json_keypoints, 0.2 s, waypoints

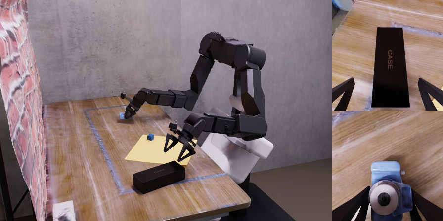R 531 -239 45, 50 -28 -82, -50 -87 -1, 55. L 518 461 119, 69 16 -70, 23 -97 0, 98. Camera 1004 1678 791, -33 -88 -34, -94 35 0
{"right": {"points": [470.7, -205.4, 143.0, 549.5, -206.4, 45.0, 512.1, -271.6, 44.4]}, "left": {"points": [434.8, 440.9, 203.5, 531.7, 403.0, 119.3, 504.0, 518.2, 119.0]}}

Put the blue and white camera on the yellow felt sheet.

{"right": {"points": [471.2, -207.2, 148.6, 541.8, -227.7, 52.1, 524.8, -258.0, 52.4]}, "left": {"points": [434.8, 441.1, 203.4, 531.8, 402.6, 119.3, 503.9, 519.0, 118.9]}}
